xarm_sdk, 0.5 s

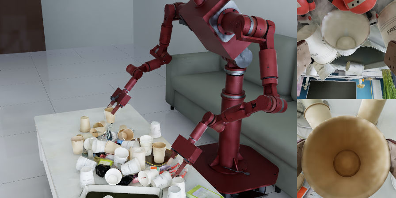R 478 -322 136, 67 6 -74, 10 -100 0, 72. L 357 368 93, 64 8 -76, -17 99 -4, 74. Camera 964 1673 955, -33 -88 -34, -94 35 0
right.set_servo_cartesian([478.0, -321.7, 136.1, 179.9, -42.4, 5.7])
right.set_gripper_position(822)
left.set_servo_cartesian([357.3, 368.3, 92.9, -177.3, 40.4, -168.7])
left.set_gripper_position(845)

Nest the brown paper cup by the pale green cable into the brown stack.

right.set_servo_cartesian([478.3, -322.1, 160.6, 180.3, -42.2, 5.1])
right.set_gripper_position(807)
left.set_servo_cartesian([356.1, 371.4, 92.2, -176.7, 40.5, -168.5])
left.set_gripper_position(850)
